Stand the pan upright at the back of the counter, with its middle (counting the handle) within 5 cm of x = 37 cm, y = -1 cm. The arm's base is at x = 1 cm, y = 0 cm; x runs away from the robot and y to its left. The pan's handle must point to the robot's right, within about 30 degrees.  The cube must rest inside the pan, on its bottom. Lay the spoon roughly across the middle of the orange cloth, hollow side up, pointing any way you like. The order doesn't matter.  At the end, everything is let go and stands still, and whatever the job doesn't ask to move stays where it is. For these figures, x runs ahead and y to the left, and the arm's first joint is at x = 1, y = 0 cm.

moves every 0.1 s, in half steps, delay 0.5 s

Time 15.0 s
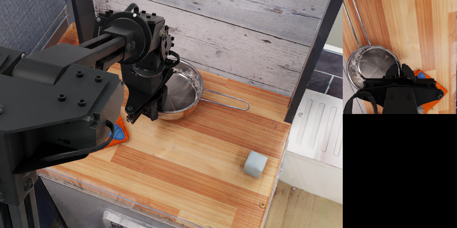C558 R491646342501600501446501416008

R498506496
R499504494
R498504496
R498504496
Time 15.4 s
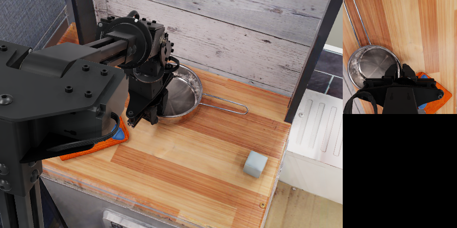C558 R491649342501600501446502416016

hold
hold
hold
hold
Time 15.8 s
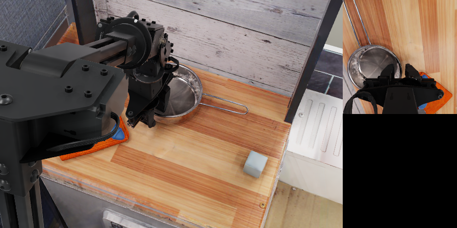C558 R491649342501600501446502416022

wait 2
R506474503
R510450503
R532440488500500500524
R553434480504498498524
R587458462502500500514
R609480451502500500500
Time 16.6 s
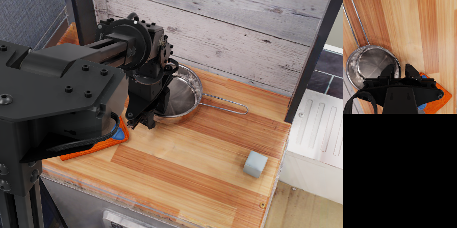C558 R491649341501600501446501416022

R616498439
R612504437500502500500
R599504447
R586504456
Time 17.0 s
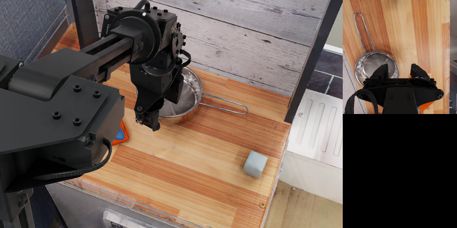C558 R497641338501600499448500414045

R556514472
R534522484
R517514494
R508504497
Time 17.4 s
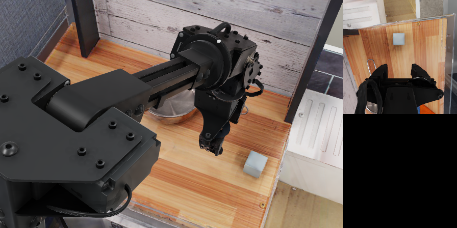C558 R517640327502600501451501413046

R508498499
R508496501
R508496501
R508496501
